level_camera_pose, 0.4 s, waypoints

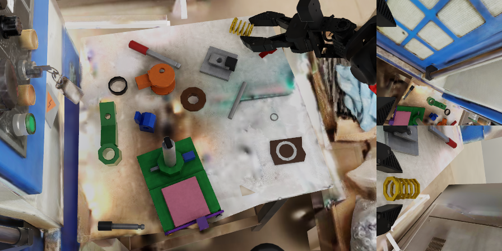R 156 1017 662, -79 50 36, 42 1 91, 54. L -209 511 -73, -32 84 44, 81 0 59, 108. Camera 1039, 0 93 37, 100 0 0
R539754416421550536542501591054 L448628232468584544581500559108

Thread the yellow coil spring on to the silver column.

R537755417421550536542501591053
